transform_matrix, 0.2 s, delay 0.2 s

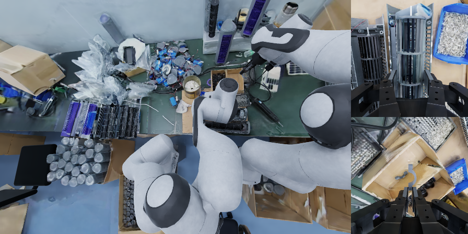R 509 -231 171, -6 39 -92, -72 63 31, 6. L 286 -79 120, -1 1 -100, 99 -11 -1, 39. Camera 47 31 939, 22 18 -96, 4 -98 -17
right matrix: -0.694 -0.718 -0.059 0.509 -0.679 0.625 0.385 -0.231 -0.240 0.307 -0.921 0.171; gripper: 0.006
left matrix: 0.108 0.994 -0.011 0.286 0.994 -0.108 0.009 -0.079 0.008 -0.012 -1.000 0.120; gripper: 0.039

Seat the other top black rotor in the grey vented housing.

right matrix: -0.693 -0.718 -0.057 0.509 -0.679 0.625 0.386 -0.231 -0.241 0.306 -0.921 0.171; gripper: 0.000
left matrix: 0.085 0.996 -0.008 0.292 0.996 -0.085 0.007 -0.086 0.006 -0.008 -1.000 0.121; gripper: 0.000
